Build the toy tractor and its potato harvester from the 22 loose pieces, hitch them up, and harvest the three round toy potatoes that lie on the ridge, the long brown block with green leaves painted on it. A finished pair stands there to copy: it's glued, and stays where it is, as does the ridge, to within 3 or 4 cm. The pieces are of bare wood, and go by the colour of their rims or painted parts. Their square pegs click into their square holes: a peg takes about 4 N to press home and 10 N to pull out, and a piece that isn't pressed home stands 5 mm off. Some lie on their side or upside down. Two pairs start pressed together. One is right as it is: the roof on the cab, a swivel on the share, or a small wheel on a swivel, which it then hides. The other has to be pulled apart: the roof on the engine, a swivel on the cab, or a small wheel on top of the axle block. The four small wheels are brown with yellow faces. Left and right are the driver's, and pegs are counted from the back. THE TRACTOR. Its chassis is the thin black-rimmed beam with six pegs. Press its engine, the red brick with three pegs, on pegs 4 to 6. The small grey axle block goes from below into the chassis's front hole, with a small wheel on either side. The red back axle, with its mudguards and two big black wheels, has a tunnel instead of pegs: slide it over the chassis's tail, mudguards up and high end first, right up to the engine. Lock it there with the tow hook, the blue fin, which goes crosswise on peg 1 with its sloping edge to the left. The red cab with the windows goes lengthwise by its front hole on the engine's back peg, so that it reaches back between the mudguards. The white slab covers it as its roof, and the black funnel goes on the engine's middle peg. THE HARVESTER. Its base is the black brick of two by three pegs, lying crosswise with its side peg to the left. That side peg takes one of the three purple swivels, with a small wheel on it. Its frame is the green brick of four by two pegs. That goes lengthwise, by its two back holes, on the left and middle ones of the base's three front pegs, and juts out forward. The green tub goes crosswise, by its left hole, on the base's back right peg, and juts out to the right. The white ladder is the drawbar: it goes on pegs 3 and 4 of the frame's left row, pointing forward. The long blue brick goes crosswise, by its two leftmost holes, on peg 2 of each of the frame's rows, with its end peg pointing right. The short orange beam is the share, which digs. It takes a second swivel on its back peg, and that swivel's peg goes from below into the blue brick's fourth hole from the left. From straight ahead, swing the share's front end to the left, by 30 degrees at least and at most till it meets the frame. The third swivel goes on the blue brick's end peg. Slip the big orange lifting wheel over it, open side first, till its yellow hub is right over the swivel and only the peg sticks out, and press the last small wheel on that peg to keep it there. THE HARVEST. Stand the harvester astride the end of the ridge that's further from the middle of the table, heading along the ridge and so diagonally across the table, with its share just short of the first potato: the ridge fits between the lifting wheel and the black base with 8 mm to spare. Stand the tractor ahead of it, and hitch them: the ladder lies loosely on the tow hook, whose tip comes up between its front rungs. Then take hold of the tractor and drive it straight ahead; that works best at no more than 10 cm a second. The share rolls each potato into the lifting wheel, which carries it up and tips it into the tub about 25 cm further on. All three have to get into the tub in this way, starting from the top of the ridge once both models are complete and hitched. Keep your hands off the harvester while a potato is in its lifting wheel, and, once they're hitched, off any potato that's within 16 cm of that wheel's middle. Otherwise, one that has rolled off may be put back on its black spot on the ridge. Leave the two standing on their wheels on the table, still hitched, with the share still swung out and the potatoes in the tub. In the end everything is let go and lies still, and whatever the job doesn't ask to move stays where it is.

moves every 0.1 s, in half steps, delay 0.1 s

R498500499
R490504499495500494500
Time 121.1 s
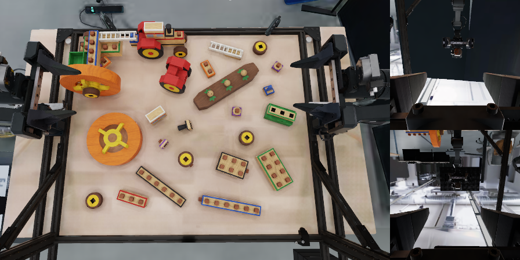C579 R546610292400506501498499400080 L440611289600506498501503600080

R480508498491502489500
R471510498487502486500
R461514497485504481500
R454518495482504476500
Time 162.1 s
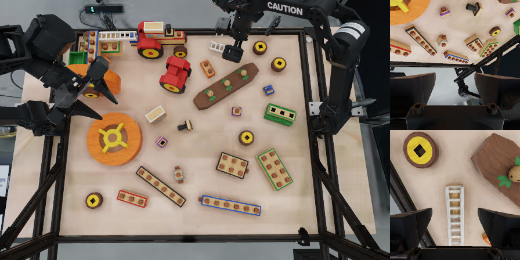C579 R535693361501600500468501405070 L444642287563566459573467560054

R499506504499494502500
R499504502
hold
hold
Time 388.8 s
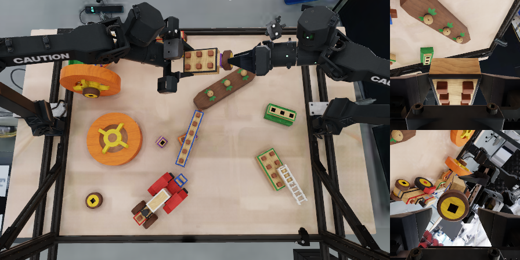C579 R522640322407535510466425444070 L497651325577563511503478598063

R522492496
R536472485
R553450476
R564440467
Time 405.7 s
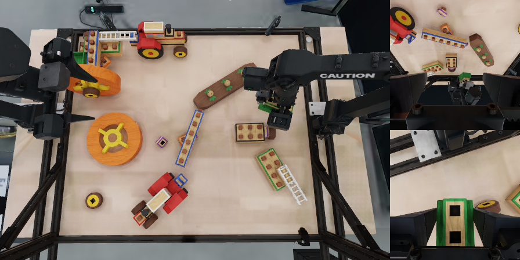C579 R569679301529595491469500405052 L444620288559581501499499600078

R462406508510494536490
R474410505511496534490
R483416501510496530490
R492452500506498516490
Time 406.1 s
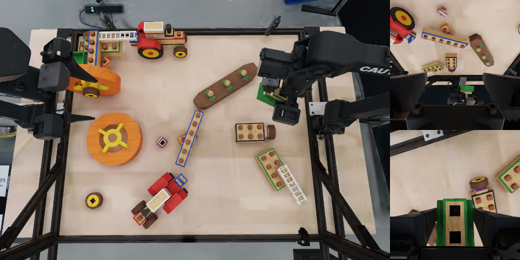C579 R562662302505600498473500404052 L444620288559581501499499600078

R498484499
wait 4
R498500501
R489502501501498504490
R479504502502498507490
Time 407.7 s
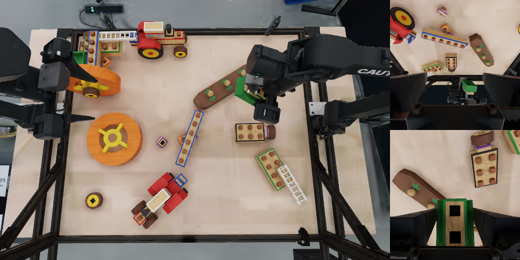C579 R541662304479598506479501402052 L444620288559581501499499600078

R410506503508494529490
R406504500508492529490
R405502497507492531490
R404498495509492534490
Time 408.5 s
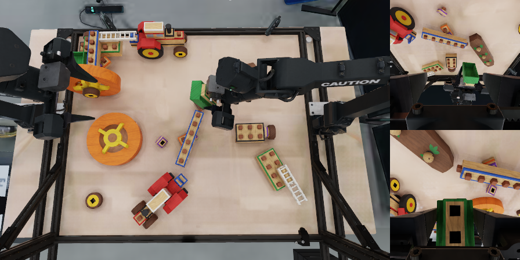C579 R504663302438578511488504401052 L444620288559581501499499600078

R417480478506492537490
R424478476506492537490
R430474475506494537490
R435470473503494538490
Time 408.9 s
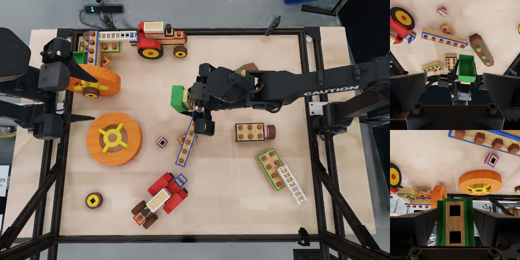C579 R488659297420559509492505400052 L444620288559581501499499600078

R442468470503494538490
R449466468504494537490
R457468469502496536490
R465466469501496534490
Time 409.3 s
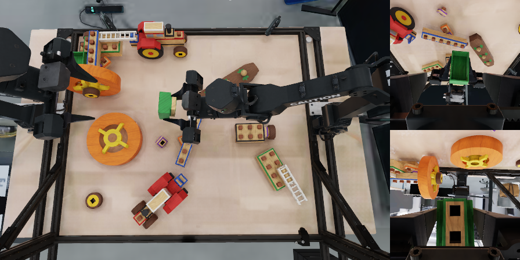C579 R476653291407536507495505400052 L444620288559581501499499600078

R471466471501496534490
R477466472501496534490
R483468472499496531490
R489468472500496529490
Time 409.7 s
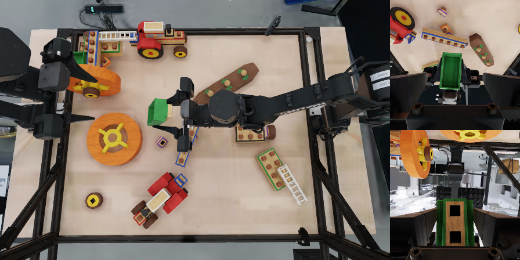C579 R470647285401514504497504400052 L444620288559581501499499600078

R495472476498496527490
R498474479499496525490
R501476482498498522490
R501480482499498518490
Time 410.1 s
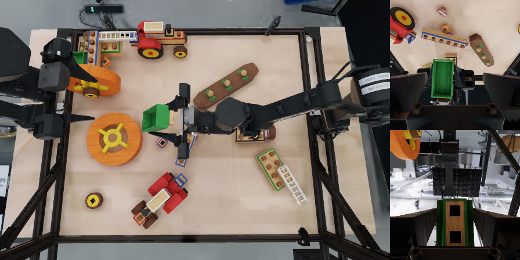C579 R469641280400496501499503400052 L444620288559581501499499600078

R503484484499498516490
R503486488500498515490
R505488491499498512490
R504492493500498508490
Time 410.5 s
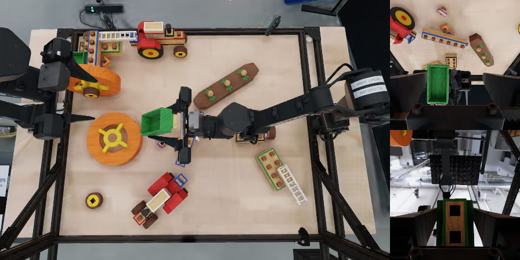C579 R470638277401484500500502400052 L444620288559581501499499600078

R503496497
hold
hold
hold
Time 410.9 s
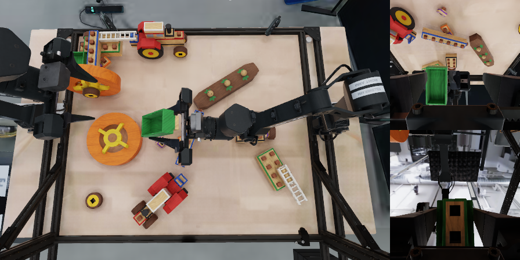C579 R470637277402482499500502400052 L444620288559581501499499600078

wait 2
L502500501
L508500500501500498500
L515502498502502494500
L524504497503502490500
L531506494504502487500
L535506494503502482500
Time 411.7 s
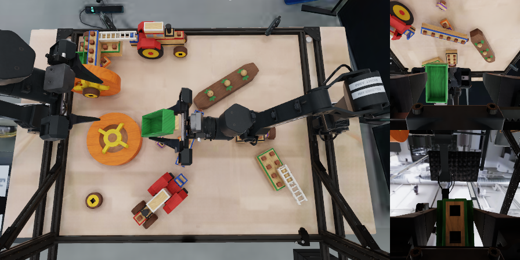C579 R470637277402482499500502400052 L448621287563578501500499600078

L540506491504502480500
L542506492503502476500
L543506490503504474500
L543506488503504474500
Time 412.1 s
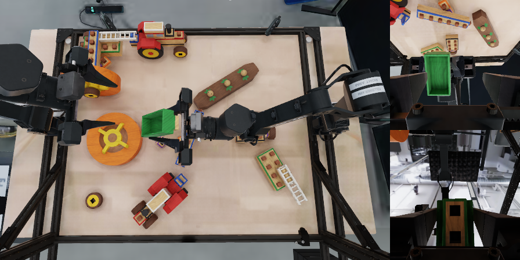C579 R470637277402482499500502400052 L456622285574567502501496600078

L539506487504504472500
L537504486503502470500
L534506485501502469500
L529504486500502471500
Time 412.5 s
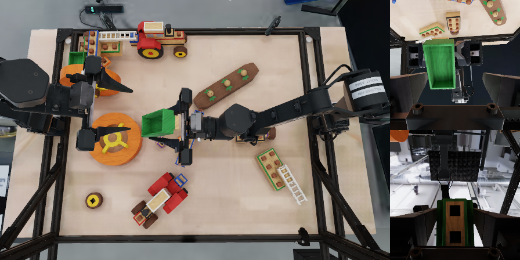C579 R470637277402482499500502400052 L464623282586551501503494600078

L521504485500502471500
L515502486501500469500
L510504486501500469500
L505504489498500470500
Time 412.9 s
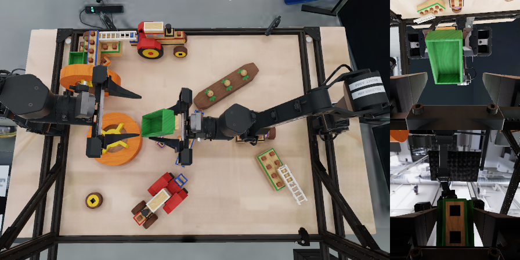C579 R470637277402482499500502400052 L468624279595532500502494600078

L498504491498500472500
L494504492497500474500
L490502493497500474500
L487504494497500476500
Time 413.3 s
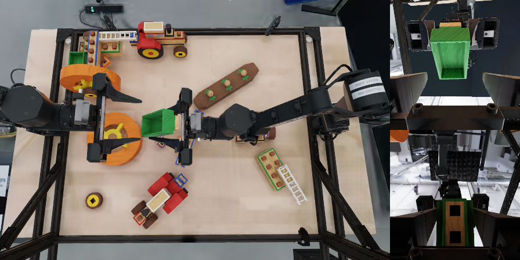C579 R470637277402482499500502400052 L468625277599513499502495600078

L485504495497500480500
L484502497497500482500
L486502498496500484500
L487502500498500487500
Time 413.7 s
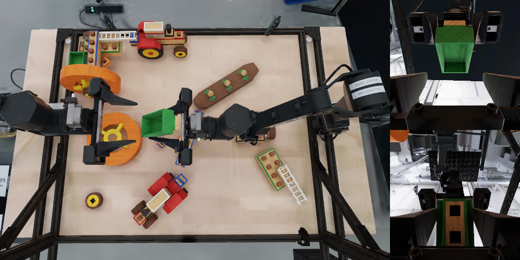C579 R470637277402482499500502400052 L465625276600499499501497600078

L491502502498500491500
L494500500
hold
hold
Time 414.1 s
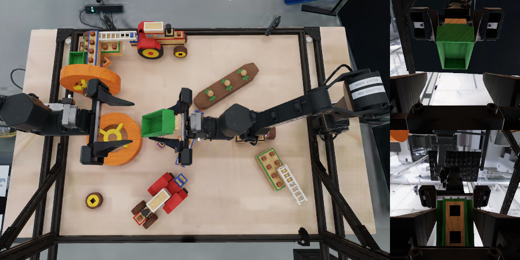C579 R470637277402482499500502400052 L464625276600493499501498600078

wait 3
L512500501
L523500499502500499500
L530496498
L524498497
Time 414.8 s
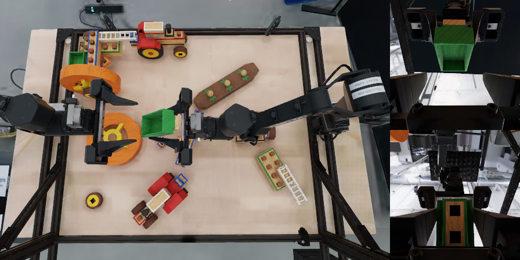C579 R470637277402482499500502400052 L467625276600493499501497600078

L523498499
L525498499502500501500
L525496499
L523498499
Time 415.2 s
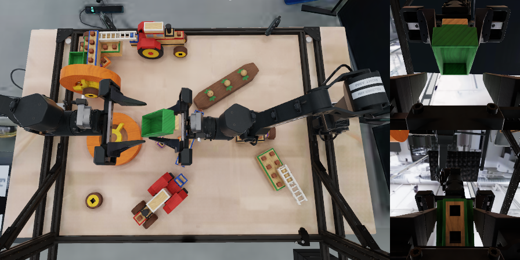C579 R470637277402482499500502400052 L471625276600493499501497600078

L515498498
L513500498
L515500498
L515496500
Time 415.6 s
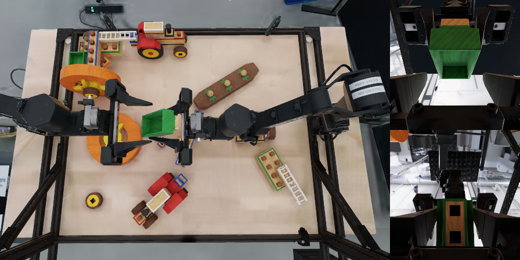C579 R470637277402482499500502400052 L475625276600493499500497600078

L515496500
L513500500
L513498498
L509498498
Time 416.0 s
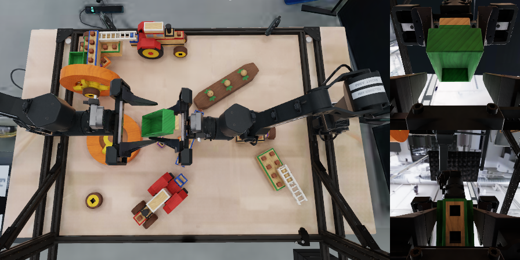C579 R470637277402482499500502400052 L478624276600493499500496600078

L509498498
L510500501
L511498499
L510498501
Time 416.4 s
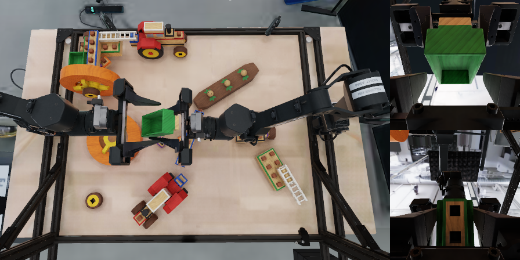C579 R470637277402482499500502400052 L479624276600493499500496600078

L508498500
L509498498
L511498499
L511500499
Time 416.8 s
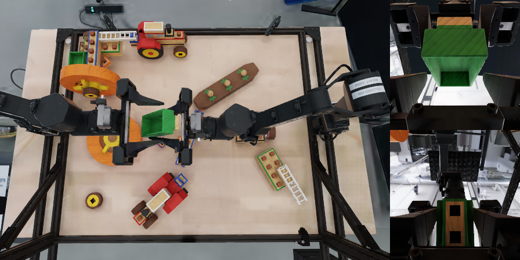C579 R470637277402482499500502400052 L481624276600493499500496600078

L510500501
L508500500
L504500499500502500460
L502498501501502498460
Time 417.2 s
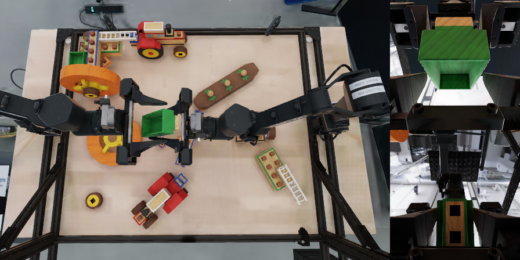C579 R470637277402482499500502400052 L483624276600493499501496600073

L502500501500500500460
L501500498500500500460
L500498500500500500460
L500500500500500500460
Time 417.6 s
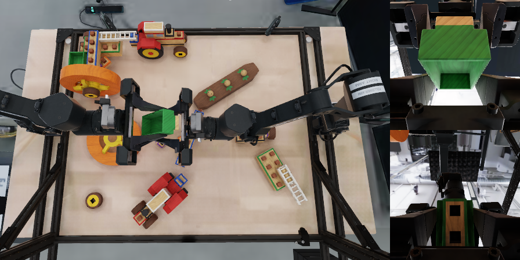C579 R470637276402482499500502400052 L483624276600493499501496600052

hold
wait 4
R500500500499500502516
R500502500500500500516
R500500500500500500514
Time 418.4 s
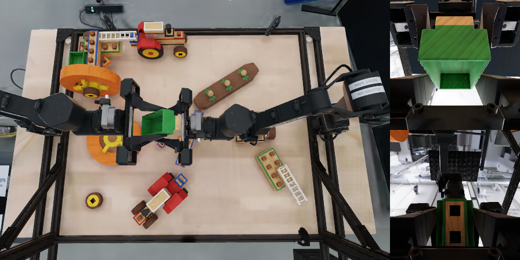C579 R470637276402481499500502400064 L483624276600493499501496600052

hold
R512502501
R523506500
R529506500
